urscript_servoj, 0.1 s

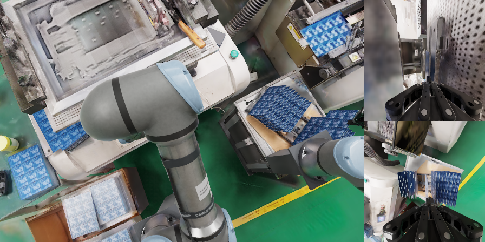R joints -156 -104 -155 -21 109 -5, 56 -539 -76, 23 28 -93, -85 -41 -34, 2. L joints -97 -144 -121 71 104 88, 644 164 50, 96 14 -24, -24 -1 -97, 2. Camera 183 153 858, 17 -8 -98, -42 -91 0
servoj([-2.7219, -1.8169, -2.6982, -0.3729, 1.9040, -0.0950]) # right
rq_move(250) # right
servoj([-1.6869, -2.5194, -2.1039, 1.2328, 1.8227, 1.5286]) # left
rq_move(250) # left

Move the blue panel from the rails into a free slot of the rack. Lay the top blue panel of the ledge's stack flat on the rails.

rq_move(254) # right
servoj([-1.6844, -2.5042, -2.1117, 1.1983, 1.8170, 1.5105]) # left
rq_move(179) # left
